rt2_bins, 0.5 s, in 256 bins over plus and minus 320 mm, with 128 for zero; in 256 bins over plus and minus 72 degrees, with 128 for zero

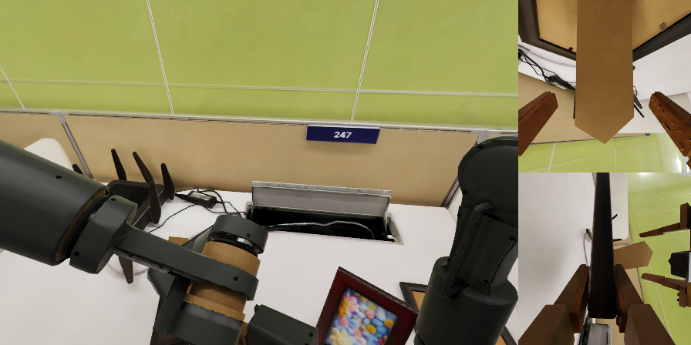R 422 53 146, 50 85 -16, 19 7 98, 14. L 512 134 206, 47 43 -77, -69 73 -2, 68. Base. Camera 227 -3 597, 82 0 -57, -1 -100 -1

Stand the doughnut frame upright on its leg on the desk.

0 134 121 136 110 146 106 255 139 120 160 99 122 122 17 128 128 128
